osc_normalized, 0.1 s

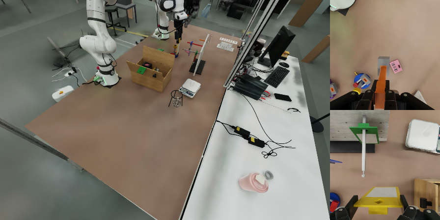R 441 -41 299, 20 -1 -98, 13 -99 4, 76. L 328 416 336, 6 -8 -100, 82 57 0, 15. Camera 847 -1159 868, -23 55 -81, 88 47 7

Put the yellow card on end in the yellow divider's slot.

[-0.030, -0.077, 0.105, 0.001, -0.004, 0.001, 0.18, 0.000, 0.000, 0.000, 0.000, 0.000, 0.000, 1.00]
